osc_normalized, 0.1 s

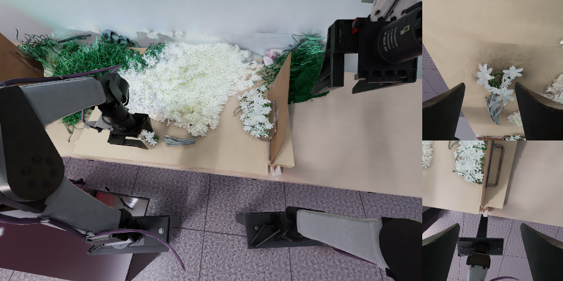R 279 -271 319, 48 1 -88, 3 -100 0, 87. L 304 228 29, -5 2 -100, 99 -12 -5, 71. Camera 52 2 564, 41 -3 -91, -3 -100 2

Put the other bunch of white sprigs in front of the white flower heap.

[0.000, 0.000, 0.000, 0.000, 0.000, 0.000, -1.00, -0.025, 0.015, 0.116, 0.001, 0.002, -0.008, -0.65]
